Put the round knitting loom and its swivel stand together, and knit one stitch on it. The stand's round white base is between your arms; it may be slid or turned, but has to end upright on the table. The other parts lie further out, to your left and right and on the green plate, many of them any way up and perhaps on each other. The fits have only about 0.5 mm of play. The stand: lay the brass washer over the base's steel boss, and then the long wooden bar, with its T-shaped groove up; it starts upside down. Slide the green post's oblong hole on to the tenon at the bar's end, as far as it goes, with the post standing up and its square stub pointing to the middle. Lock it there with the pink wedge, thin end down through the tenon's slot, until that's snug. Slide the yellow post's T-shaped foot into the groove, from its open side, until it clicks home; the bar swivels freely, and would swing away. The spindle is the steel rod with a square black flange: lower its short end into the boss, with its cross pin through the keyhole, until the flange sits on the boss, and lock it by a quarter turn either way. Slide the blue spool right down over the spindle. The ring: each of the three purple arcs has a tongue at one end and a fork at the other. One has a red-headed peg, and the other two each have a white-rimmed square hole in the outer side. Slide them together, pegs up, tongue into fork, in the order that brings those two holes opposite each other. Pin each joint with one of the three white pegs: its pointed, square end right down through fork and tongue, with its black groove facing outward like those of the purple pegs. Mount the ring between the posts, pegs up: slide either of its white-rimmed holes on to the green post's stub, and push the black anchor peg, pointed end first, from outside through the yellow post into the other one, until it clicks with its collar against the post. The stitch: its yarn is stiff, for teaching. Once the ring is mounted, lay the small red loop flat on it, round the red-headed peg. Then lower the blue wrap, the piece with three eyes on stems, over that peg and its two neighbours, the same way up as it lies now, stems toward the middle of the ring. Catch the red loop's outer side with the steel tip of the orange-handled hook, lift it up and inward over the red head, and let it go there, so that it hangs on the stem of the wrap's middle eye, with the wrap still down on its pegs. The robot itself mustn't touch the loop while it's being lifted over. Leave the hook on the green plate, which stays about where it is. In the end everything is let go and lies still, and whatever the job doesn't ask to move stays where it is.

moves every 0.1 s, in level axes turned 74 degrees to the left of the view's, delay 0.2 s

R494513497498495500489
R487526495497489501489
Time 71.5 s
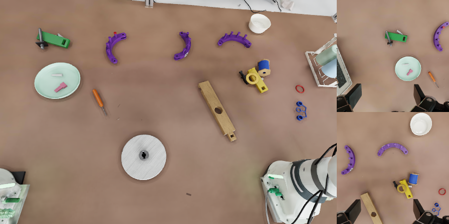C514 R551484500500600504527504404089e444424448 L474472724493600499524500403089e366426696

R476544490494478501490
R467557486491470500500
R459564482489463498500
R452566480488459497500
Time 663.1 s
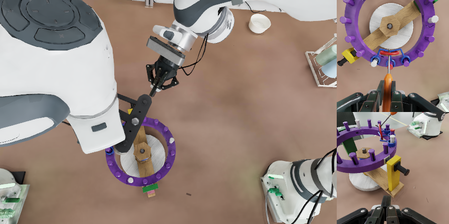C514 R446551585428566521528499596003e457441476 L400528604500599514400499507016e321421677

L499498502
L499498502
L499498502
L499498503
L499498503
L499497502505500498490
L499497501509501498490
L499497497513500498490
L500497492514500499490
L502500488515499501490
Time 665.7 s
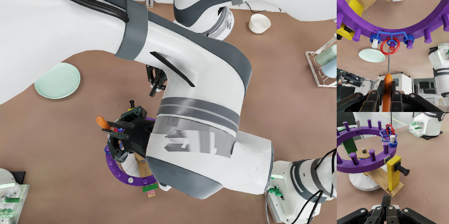C514 R446551585428566521528499596003e457441476 L400521600509558581400505508016e373440649

L497518489505499504490
L497517492503499504490
L497515494502499504490
L497514495501500504490
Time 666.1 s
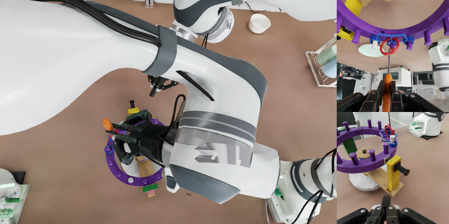C514 R446551585428566521528499596003e457441476 L400522597509550586400504508016e375446642

L496515495501500504490
L496514495501500504490
L497512496501500504490
L498507497
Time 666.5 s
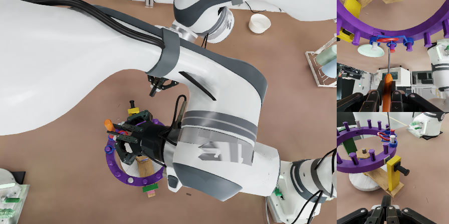C514 R446551585428566521528499596003e457441476 L400523597508550586400503507016e376448641

L499502499
L500497500
L500495501
L500495501
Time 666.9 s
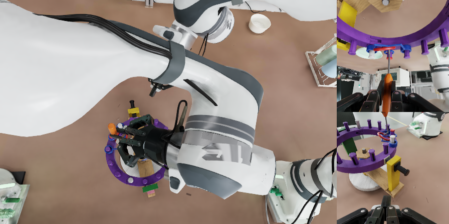C514 R446551585428566521528499596003e457441476 L399527596506549587400501507016e377451639

L499497502
L499497502
L499498502
L499498502
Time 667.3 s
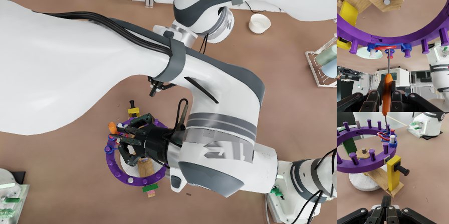C514 R446551585428566521528499596003e457441476 L400526595506550587400500506016e377451639

L499498502
L499498502
L499498502
L499499503
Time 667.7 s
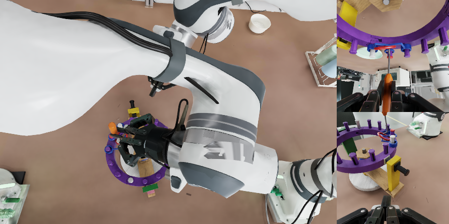C514 R446551585428566521528499596003e457441476 L399526595506550587400500507016e377450639

L499500503
L499501503
L499501502
L499502501
